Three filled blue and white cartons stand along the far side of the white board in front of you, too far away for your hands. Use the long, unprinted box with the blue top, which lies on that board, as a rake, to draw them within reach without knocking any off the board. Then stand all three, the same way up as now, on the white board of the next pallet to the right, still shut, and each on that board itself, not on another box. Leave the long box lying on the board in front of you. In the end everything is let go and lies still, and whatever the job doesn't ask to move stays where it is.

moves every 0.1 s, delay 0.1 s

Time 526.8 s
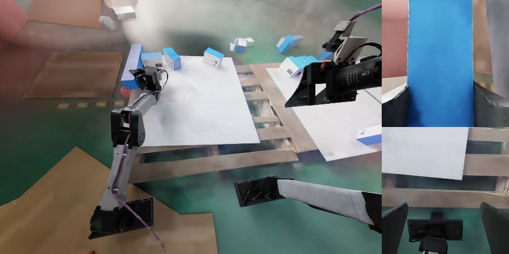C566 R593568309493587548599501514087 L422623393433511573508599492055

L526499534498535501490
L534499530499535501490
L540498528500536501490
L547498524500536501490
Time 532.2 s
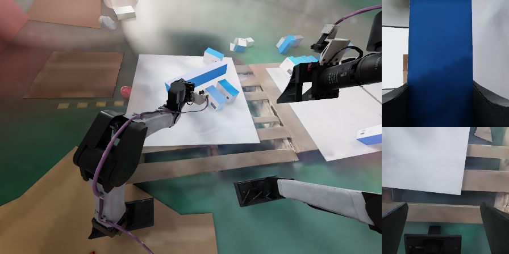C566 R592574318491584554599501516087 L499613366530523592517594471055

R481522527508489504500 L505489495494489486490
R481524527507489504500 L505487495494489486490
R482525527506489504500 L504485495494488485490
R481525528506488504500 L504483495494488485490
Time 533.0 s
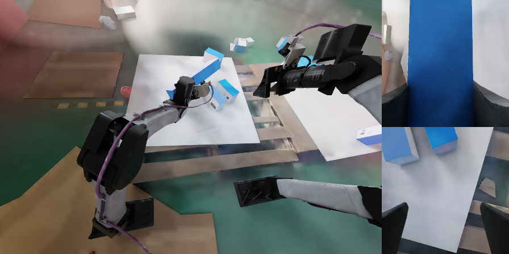C566 R584588341476570568594500533087 L499615365517538591545579458055

R480529529505488504500 L505478496496487485490
R480529527505488504500 L505480495496488485490
R479530527506488503500 L505484495496488485490
R479530527506487503500 L505488494495488485490
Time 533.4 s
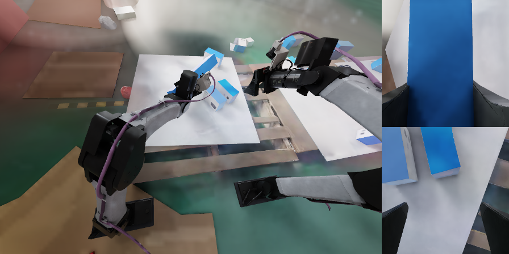C566 R580596353468562571591499541087 L500613365512544589559569458055

R479530526505487503500 L506490494495488486490
R479531527505488503500 L506494495496488485490
R479530527506488503500 L507500495497488485490
R479530526505488503500 L506506494496488485490
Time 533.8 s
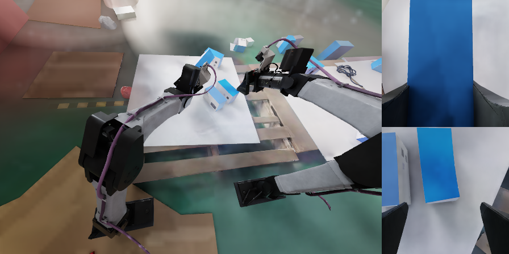C566 R575605366459553574587496550087 L500610364509547588575555463055

R483523514502490503500 L505512493494487484490
R487513505501493502500 L506515493494486482490
R489499501502495501500 L506514493494484480490
R491497500502496501500 L506513493494483479490
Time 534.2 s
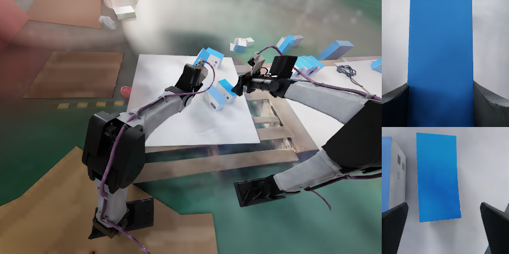C566 R573611370455552573584497554087 L501614363507552585586541468055

R492498499501496501500 L506512494494483478490
R492499499501496501500 L505511495494483478490
R494499500501497500500 L504512495494483478490
R496499500 L505513494494483478490
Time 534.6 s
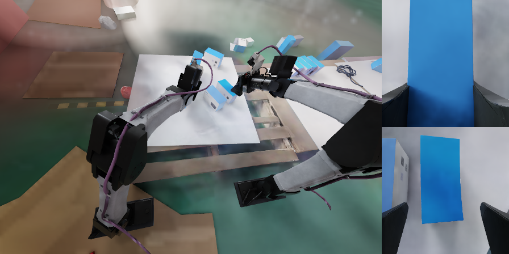C566 R572611370453551572583498556087 L502618362505556582596519481055

L504517495495487483490
L502519497496491489490
L500520498496495494490
L499520498497496497490
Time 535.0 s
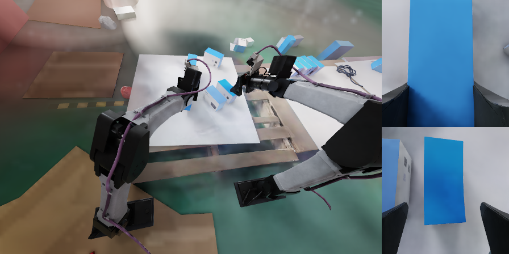C566 R571611370452551571582497557087 L504622361506559580600502492055

L498518498498497499490
L496516497
L495516496498498501490
L494520494496498501490
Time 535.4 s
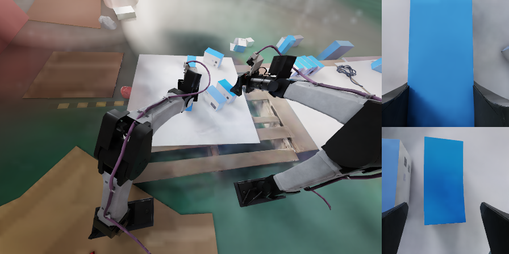C566 R571611370452551571582497557087 L505624362506559581600497494055

L494524493495498502490
L493524493495499502490
L493520493496499503490
L493516493497499503490
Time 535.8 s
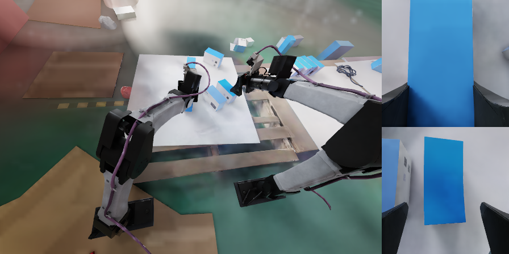C566 R571611370452551571582497557087 L505626362507559580600496495055

L493514493497499503490
L493515493497499503490
L493515492497499503490
L494512494497499503490
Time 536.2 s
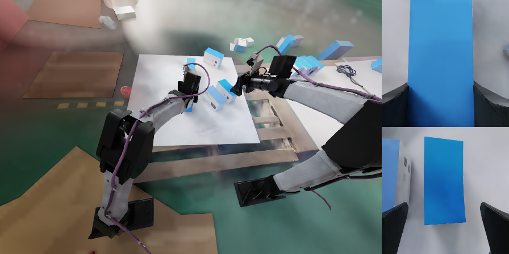C566 R571611370452551571582497557087 L504628361506560580600496495055

L495505497
L495505497
L495504497
L495504497
L496504497
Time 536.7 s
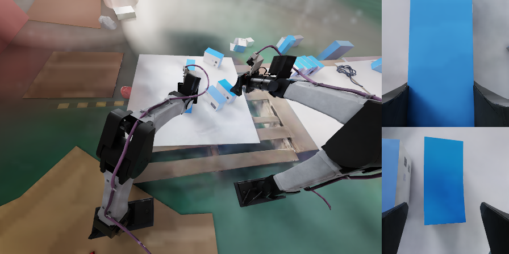C566 R571611370452551571582497557087 L504629361506560579600497495055

L497504498
L497503498
L498502499
L499502499
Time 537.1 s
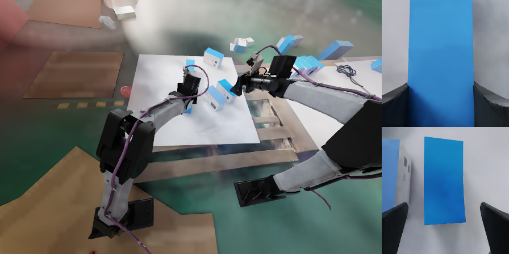C566 R571611370452551571582497557087 L503629360505561579600498496055

L499502499
L499502499
R497514504499500500500
R494527508497499500500
R493537508495499500500
R494528505496499500500
R496518506498500500500
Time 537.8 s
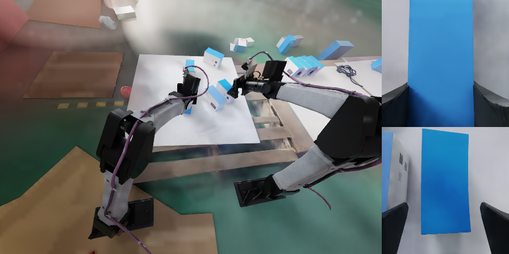C566 R569620371451554569581499558087 L503630360504562579600498496055

R496511507
R496514507499500500500
R496515505
R497511505
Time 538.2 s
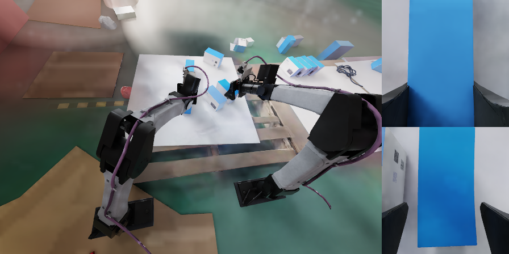C566 R568625373451555568581500559087 L503630360504562579600498496055

R498507505
R498506505499500500500
R498507505
R498508504
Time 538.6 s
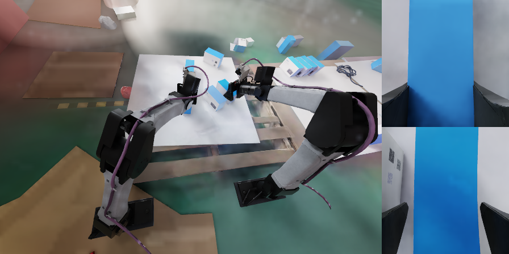C566 R567628374450555567581500559087 L503630360504562579600498496055

R498508502
R498505502
R499501502
R499500502
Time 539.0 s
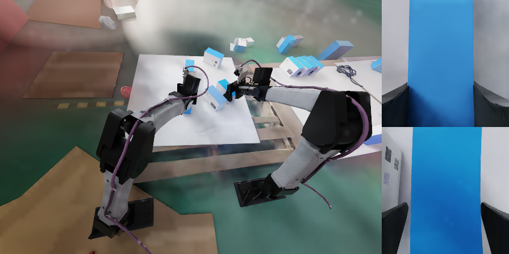C566 R567630374450556566580501559087 L503630360504562579600498496055

R500499502
R500499502
hold
hold
hold
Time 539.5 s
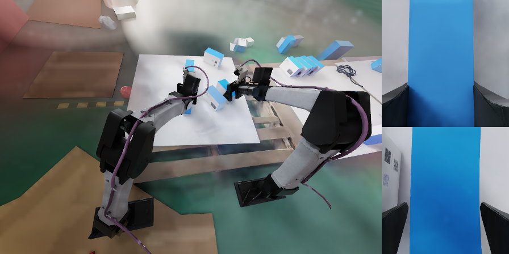C566 R567630375451556567580500559087 L503630360504562579600498496055

hold
R499500500500500500460 L500499501500500500534
R499500500500500501460 L500499501500500500534
R500500500500500501460 L501498501501500500527
R499501499499500501460 L502498501
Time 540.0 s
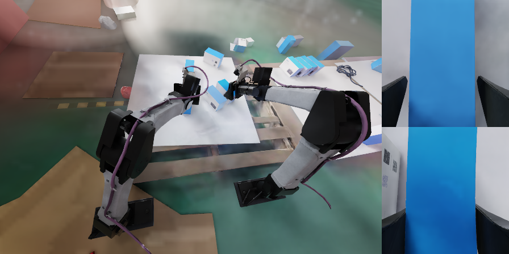C566 R567630375451556567581500559062 L502630360503562578600499496087

R499501499499500501460 L503498501
R499500499499500501460 L503498501
L503499501
R508481490 L504476493
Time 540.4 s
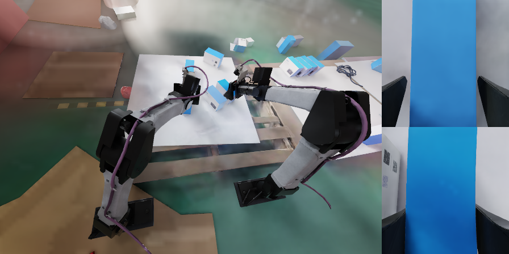C566 R567630375451556567581501559062 L502630360503562578600499497087

R516461480 L505454486
R527458475500503500490 L502440482
R535457478505506500490 L503424486506501496500
R540463479507509500490 L503422486507501495500
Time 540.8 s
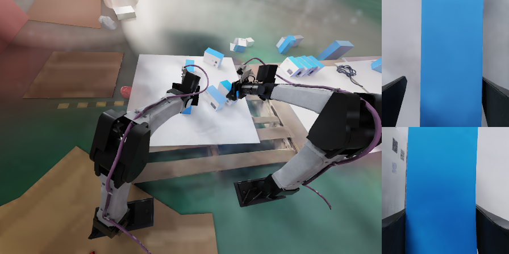C566 R572624369453558566583504556062 L500622355501565576600501497087

R542475476505511499490 L491443481505501497500
R543481476504512499490 L481461478504500498500
R543484478504513499490 L474476475
R545484478504514499490 L469481476
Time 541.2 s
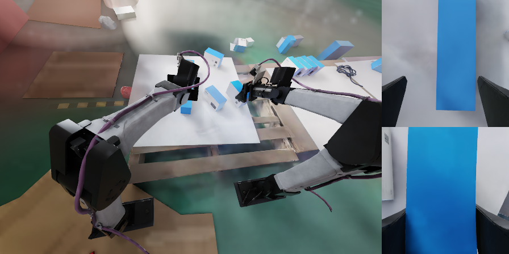C566 R583622364459558571588503548062 L497610350502563578600499498087

R545484478504515499490 L465482477
R544484478504514498490 L466480477
R544484478504514498490 L468479477502502498500
R544485477504515498490 L469480476502503498500
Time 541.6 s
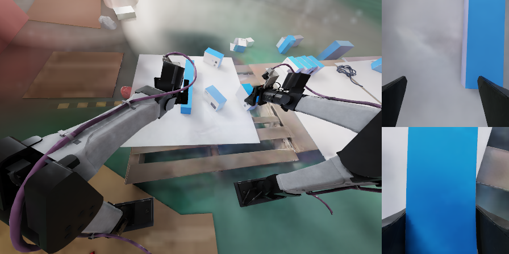C566 R596622358470558576594503535062 L484607342500563578600499500087

R543486477504515498490 L470482477501503499500
R544486476503515498490 L470483476501503499500
R544487476503515498490 L469485475501503499500
R543487476503514498490 L470486475501503499500
